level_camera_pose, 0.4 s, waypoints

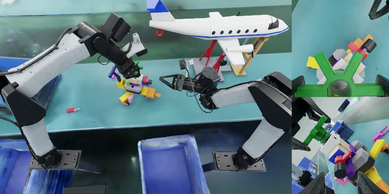R 73 545 403, -96 1 28, 19 76 63, 38. L -57 492 421, 44 86 25, 48 1 -88, 82. Camera 714, -1 87 49, 100 1 0
R518636351404501528519576563038 L486623355544586525548501412082

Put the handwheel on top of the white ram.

R518636351404501528519576563039 L486625355544587524547500412070
